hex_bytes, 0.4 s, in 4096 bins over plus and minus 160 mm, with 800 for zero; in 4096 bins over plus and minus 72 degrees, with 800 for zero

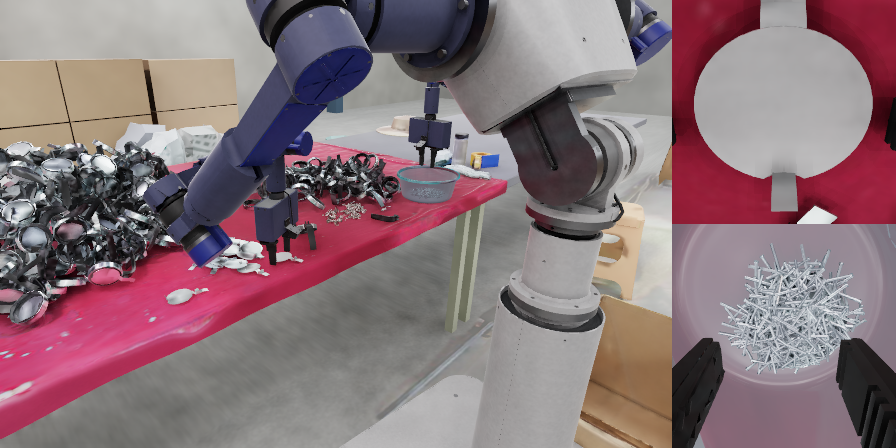R 312 357 1437, 0 100 0, -63 0 78, 40. L -143 467 958, 0 100 0, -33 0 -94, 71. Camera 483, 0 38 93, 100 1 0

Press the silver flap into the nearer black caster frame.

9437BC7C27FD88E7FD19F8008008008047FA802839
